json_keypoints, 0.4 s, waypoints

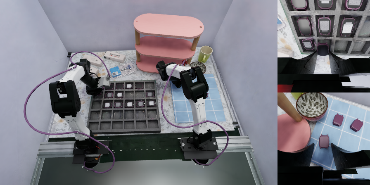R 429 -274 33, 31 -81 -50, -93 -37 1, 63. L 340 300 67, 1 -33 -94, -100 1 -2, 40. Camera -197 9 938, 51 1 -86, -2 -100 -3
{"right": {"points": [391.6, -177.1, 93.4, 468.0, -258.5, 32.8, 390.4, -289.2, 33.7]}, "left": {"points": [338.1, 340.4, 180.6, 309.5, 300.5, 67.0, 369.9, 299.9, 68.0]}}

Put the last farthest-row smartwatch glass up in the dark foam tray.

{"right": {"points": [387.0, -178.8, 88.2, 463.1, -260.5, 27.5, 385.0, -291.0, 28.5]}, "left": {"points": [336.1, 340.2, 169.9, 309.9, 300.3, 57.2, 358.4, 299.8, 56.5]}}
